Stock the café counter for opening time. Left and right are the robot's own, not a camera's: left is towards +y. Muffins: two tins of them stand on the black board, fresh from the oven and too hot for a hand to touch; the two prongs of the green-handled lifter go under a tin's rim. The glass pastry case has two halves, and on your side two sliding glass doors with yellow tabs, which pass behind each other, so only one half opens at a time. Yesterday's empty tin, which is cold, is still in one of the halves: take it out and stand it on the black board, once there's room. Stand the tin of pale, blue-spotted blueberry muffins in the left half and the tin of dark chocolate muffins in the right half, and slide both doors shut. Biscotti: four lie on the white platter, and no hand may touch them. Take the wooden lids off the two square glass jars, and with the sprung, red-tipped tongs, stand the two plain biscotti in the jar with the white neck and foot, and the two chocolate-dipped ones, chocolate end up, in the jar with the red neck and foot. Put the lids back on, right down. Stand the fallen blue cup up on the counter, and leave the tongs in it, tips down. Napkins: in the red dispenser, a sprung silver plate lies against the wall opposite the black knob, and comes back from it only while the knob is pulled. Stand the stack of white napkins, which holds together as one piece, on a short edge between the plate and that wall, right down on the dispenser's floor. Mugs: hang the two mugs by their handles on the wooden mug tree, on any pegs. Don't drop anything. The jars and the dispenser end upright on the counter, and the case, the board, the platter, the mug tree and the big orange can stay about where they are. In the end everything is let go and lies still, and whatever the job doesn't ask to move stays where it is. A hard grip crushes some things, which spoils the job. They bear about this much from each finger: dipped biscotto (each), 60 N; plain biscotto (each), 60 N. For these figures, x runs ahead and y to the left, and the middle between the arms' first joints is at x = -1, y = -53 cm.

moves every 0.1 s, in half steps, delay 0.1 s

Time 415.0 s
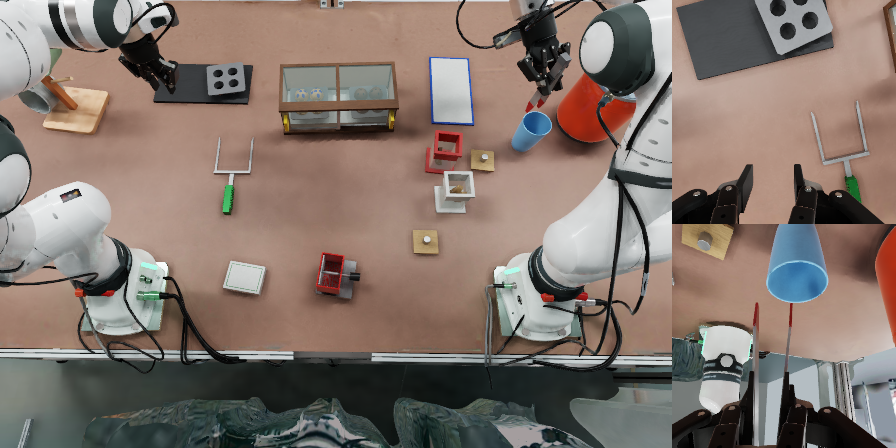C569 R634698411537552423589503545033e618611362 L393702417500600500596500473040e385592306

R534508484506488504500
R522516484506492504500
R516522484506494504500
R514522484506494504500
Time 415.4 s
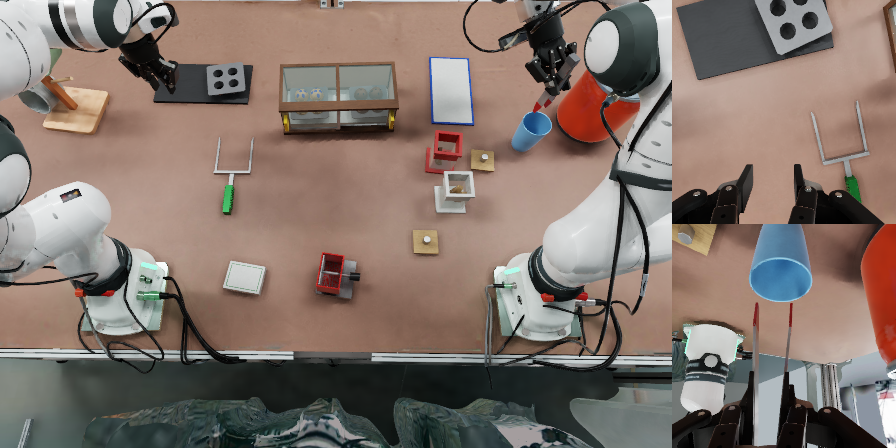C569 R637699411540553425588503548033e619610361 L393702417500600500596500473040e385592306

R514520484504494504500
R514520486504494504500
R514520486504494504500
R512518488504496504500
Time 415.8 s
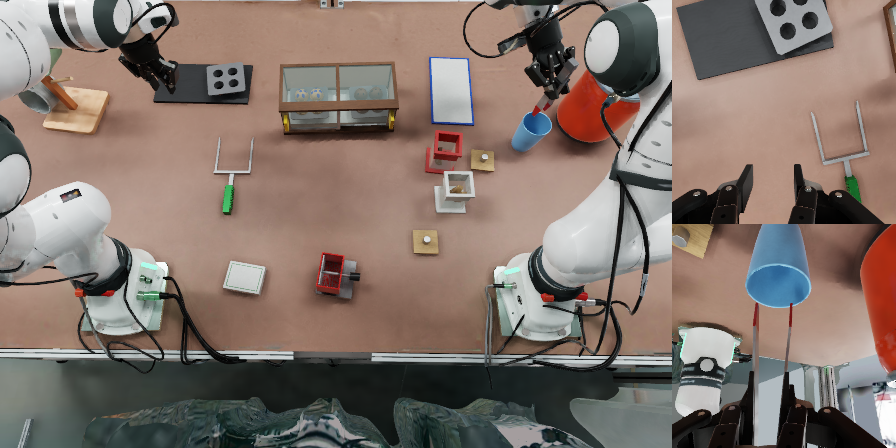C569 R638702411541553426587503549033e619610361 L393702417500600500596500473040e385592306

R512512488504496502500
R510508490
R508506490
R506506490504498504500
